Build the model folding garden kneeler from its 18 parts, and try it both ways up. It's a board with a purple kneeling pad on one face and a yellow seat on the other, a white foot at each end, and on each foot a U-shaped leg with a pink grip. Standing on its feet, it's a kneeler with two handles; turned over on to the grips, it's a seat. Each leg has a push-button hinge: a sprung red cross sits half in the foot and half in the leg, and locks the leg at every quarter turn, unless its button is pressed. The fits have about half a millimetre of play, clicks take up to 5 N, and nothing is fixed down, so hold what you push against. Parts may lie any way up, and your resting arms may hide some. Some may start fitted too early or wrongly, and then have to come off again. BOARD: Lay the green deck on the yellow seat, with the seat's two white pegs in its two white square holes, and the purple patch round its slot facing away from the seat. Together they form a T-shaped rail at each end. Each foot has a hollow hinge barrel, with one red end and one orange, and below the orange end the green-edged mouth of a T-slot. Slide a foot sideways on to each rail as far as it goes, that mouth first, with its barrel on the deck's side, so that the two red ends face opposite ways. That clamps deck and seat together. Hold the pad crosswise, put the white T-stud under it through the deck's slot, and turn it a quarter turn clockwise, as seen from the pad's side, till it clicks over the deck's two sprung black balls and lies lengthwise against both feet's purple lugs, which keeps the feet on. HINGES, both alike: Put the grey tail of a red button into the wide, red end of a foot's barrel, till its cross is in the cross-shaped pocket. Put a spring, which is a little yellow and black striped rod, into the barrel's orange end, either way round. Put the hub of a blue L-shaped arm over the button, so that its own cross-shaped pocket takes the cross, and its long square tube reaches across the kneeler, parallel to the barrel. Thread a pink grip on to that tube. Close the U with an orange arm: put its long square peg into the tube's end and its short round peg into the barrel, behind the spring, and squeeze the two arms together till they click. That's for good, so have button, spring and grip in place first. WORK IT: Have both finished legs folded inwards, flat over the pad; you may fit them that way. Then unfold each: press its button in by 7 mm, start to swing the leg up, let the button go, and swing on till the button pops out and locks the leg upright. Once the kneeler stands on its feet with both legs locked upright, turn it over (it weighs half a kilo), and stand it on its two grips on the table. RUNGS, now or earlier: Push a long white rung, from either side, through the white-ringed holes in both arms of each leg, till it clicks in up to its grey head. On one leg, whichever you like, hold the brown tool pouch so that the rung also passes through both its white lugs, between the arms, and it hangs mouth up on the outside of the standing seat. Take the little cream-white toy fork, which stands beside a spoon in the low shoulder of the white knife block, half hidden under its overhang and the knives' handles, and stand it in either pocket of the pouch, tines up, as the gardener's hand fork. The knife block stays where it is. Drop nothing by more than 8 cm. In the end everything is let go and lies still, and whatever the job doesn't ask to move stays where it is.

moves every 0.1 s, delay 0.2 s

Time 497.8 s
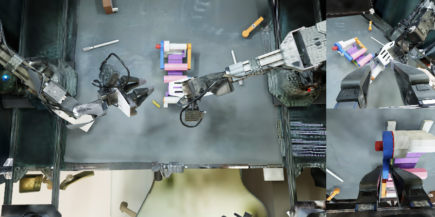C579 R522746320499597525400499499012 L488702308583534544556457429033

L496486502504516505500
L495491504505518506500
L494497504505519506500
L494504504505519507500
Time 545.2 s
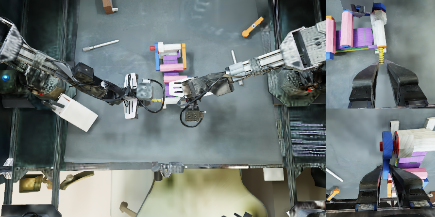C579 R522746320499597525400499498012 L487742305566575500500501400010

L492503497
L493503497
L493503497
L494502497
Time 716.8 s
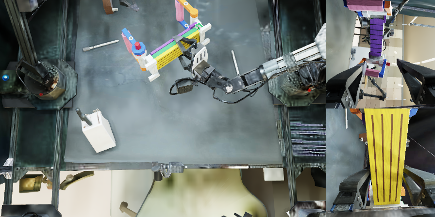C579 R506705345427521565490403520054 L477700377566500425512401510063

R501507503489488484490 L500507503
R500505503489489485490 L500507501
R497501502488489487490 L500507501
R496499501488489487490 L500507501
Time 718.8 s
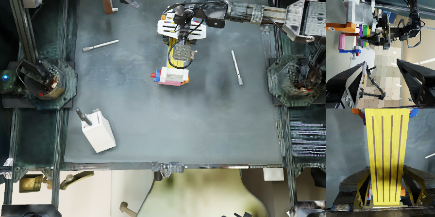C579 R509724351488599492401489505054 L477702380566500425513401512063

R493504496494496497490
R493502496495497499490
R493501495496498501490
R493501496497498503490
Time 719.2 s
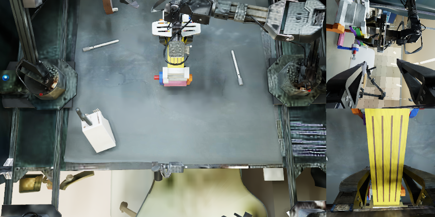C579 R509728352501599486400501498054 L477702380566500425513401512063

R493501496497499504490
R494501497497499504490
R495501495497499503490
R496501495496499503490
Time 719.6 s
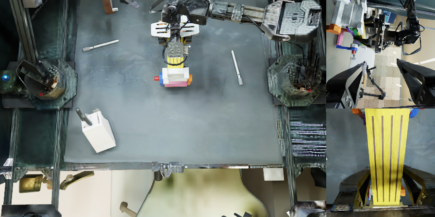C579 R509729352502599485400502497054 L477702380566500425513402512063

R497501496496500502490
R497500495497500503490
R497499496497500503490
R497498496497500503490
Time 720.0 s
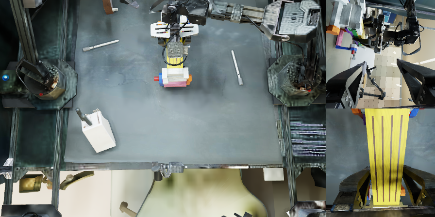C579 R508730352502599485400502497054 L477702380566500425513402512063

R497497496497500503490
R498497496498500502490
R499497498
R499496499
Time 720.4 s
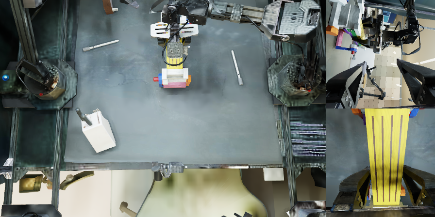C579 R508730351501599484400501497054 L477702380566500425513402512063

R500497499
R499497499
R499497500
R499497500
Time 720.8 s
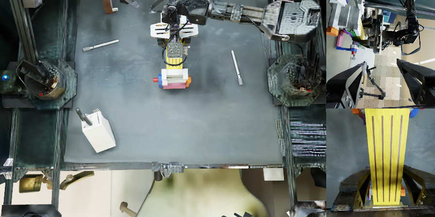C579 R508730351501598483400500497054 L477702380566500425513402512063

R500497500
R500497501
R499497500
R499497500
R500498500
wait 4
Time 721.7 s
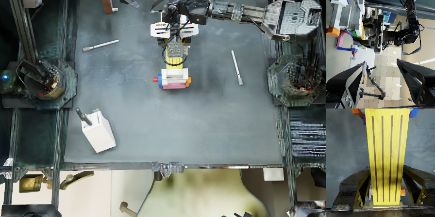C579 R508730351500598483400500497054 L477702380566500425513402512063

R500501500
hold
R500503499
R500505500
R501507500
R501507499499500499490
R501508500
R501509499
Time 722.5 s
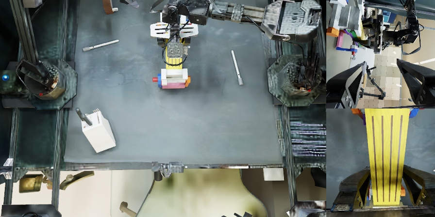C579 R507730351500599483400499497054 L477702380566500425513402512063

R501512500
R501513500
R502512501
R502512500
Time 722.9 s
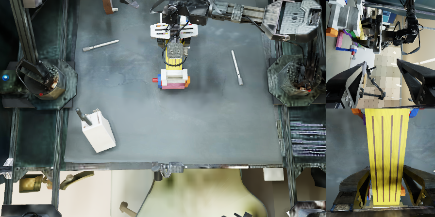C579 R507731350499598483400499497054 L477702380566500425513402512063

R501510500
R501509501
R502509500
R502509500
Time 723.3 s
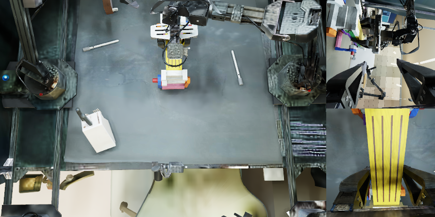C579 R507732350499598483400498497054 L477702380566500425513402512063

R502509500
R501508500
R501507501
R501507500
R501506500
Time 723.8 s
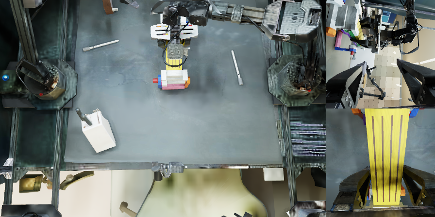C579 R507732350499598482400499497054 L477702380566500425513402512063

R501504500
R501504500
R501504500
R501503500
R501502500
R501502500
R501502500
R501502500
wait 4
R500500500
R500500500
hold
hold
R500501500500500500514 L497503499503501501500
R500500500500500500510 L494507498506502503500
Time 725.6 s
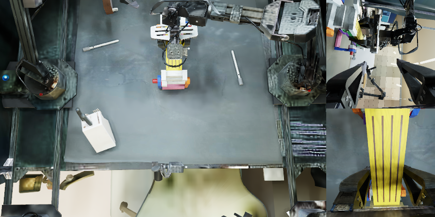C579 R507733350500598482400499497054 L477702380566500425513402512063

R499500501500500500509 L487512495512505506500
R499497500 L482515494517506507500
R499496500 L479514493521508508466
R498496501 L478514492521508509466
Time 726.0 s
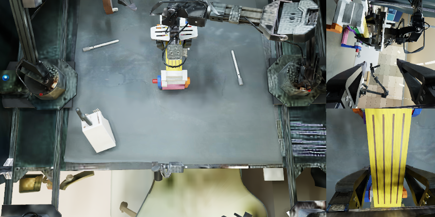C579 R508734350501598482400500497062 L474706379563509423519402504063

R499496500 L478516492521508509480
R499496500 L478517492521509509500
R499496500 L478517491521509510500
R499496500 L478517490520509510500
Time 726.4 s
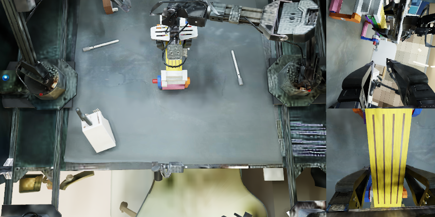C579 R508734350501598482400501497062 L467712377553534422529407479030

R499496500 L479517489520510510500
R499497500 L479518490520510510500
R499497501 L479518490520510510500
R499497501 L479519490520510509500
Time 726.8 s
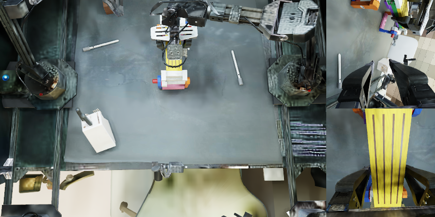C579 R508734350501598482400501497062 L459719375540557428538419456030

R499497501 L478519491521510509500
R499498500 L478519492521509510500
L478519492520509510500
L478519492520510510500
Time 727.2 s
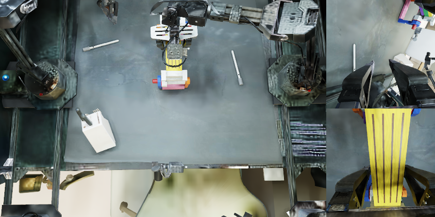C579 R508734351501598482400500497062 L452725372525576441541436435030

L478519493520509511500
L478519493521509511500
L478520494521509511500
L477520494520509510500
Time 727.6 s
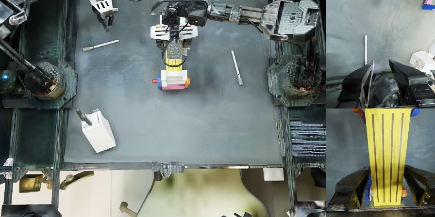C579 R508734351500598482400500497062 L445732370509590458540458418030

L477520494520509510500
L479518496519508510500
L486513498514506507500
L489512499509505505500
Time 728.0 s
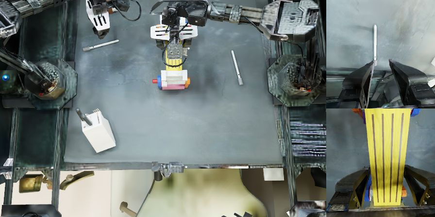C579 R508734351500598482400500497062 L437738367494598479535483408030

L491513499507504504500
L492513499506503504500
L494511499506503503500
L495509499505502503500
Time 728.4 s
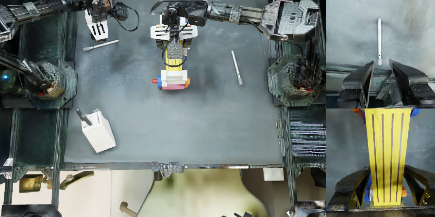C579 R508734351500598482400500497062 L434742366488599490531494405030

L496506500503502502500
L497506500
L498507500
L497508500
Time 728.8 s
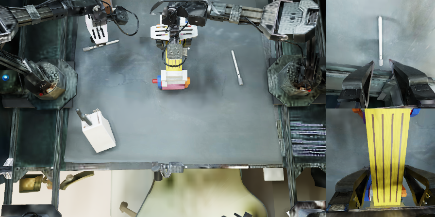C579 R508734351500598482400500497062 L433744366486599494530498405030

L496509500
L497508500
L497506500
L497506500
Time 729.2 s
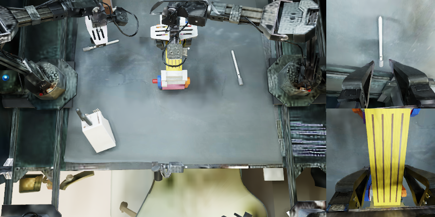C579 R508734351500598482400500497062 L433745366486599494530499405030

L497505500
L497505500
L497505500
L499503500
L500502499
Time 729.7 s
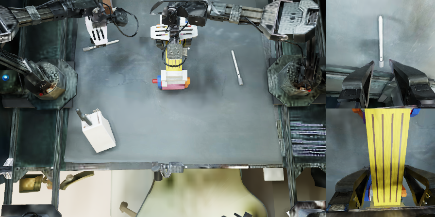C579 R508734351500598482400500497062 L432746366486599495529499404030

hold
hold
hold
hold
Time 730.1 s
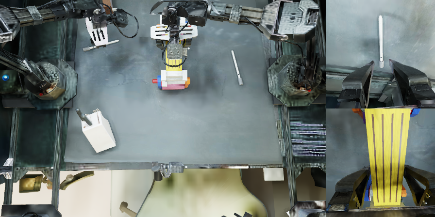C579 R508734351500598482400500497062 L432747366485599495529499404030

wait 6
L499504500
L499508499
L498514499
L497517499
L497515499
L497512499
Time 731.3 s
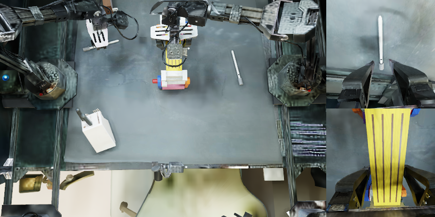C579 R508734351500598482400500497062 L432750365485599495529499404030

L498510499
L498510500
L498508500
L498507500
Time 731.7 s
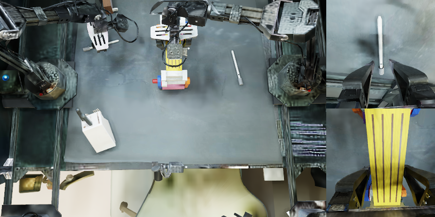C579 R508734351500598482400500497062 L431755365485599495529499404030

L498508500
L497508500
L497505501
L498503500
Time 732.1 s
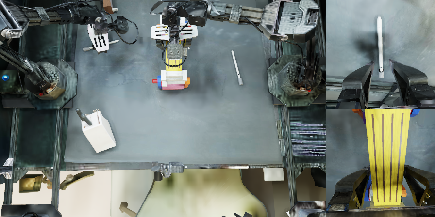C579 R508734351500598482400500497062 L431757364485599495528499404030

hold
hold
L498500500500500499470
L498500501500500500470
